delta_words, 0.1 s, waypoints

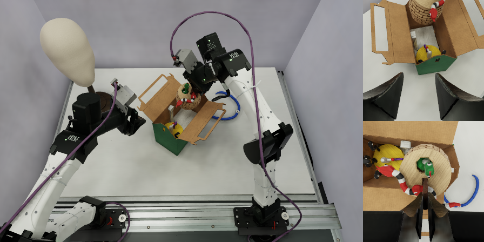R 55 670 558, -48 80 38, 49 -11 86, 7. L -142 662 432, 67 36 65, 69 2 -72, 49. Camera 952, 1 85 53, 100 -1 0

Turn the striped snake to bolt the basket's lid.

R left 3 down 32 away 8 tipnear 3 ccw 2 tipright 1 close 7 L left 4 near 3 tipnear 1 ccw 1 open 1
